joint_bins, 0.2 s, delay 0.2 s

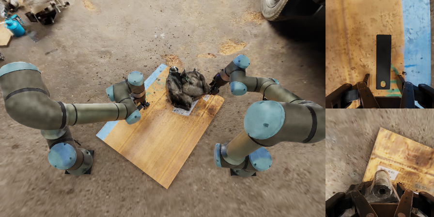R joints 84 -85 126 -132 -74 -80, 454 -314 98, 4 27 -96, -97 26 3, 69. L joints 30 -77 121 -135 -90 -19, 355 132 53, 0 1 -100, 64 76 0, 58. Camera -142 3 1117, 41 -1 -91, 1 -100 1

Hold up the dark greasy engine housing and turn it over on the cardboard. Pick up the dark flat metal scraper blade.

128 128 128 129 128 128 188 128 128 128 128 128 128 156
